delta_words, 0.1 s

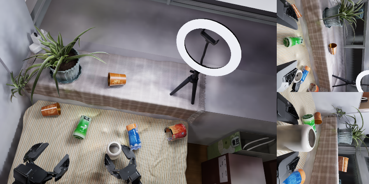R 32 1069 224, -56 9 82, 83 0 56, 72. L -186 877 184, 42 38 83, 89 0 -45, 82. Camera 1144, 13 88 46, 99 -15 0

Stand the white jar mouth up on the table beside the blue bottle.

R down 9 near 1 tipaway 0 close 5 L right 0 tipaway 0
